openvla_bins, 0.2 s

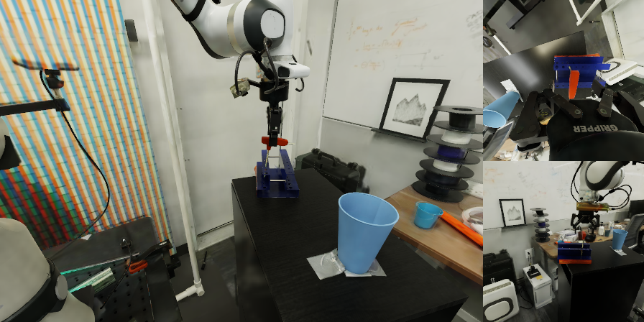R 89 -58 595, 3 90 43, 9 -43 90, 87. Camera 365, -3 -91 -42

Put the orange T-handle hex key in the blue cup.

128 128 128 128 128 128 254
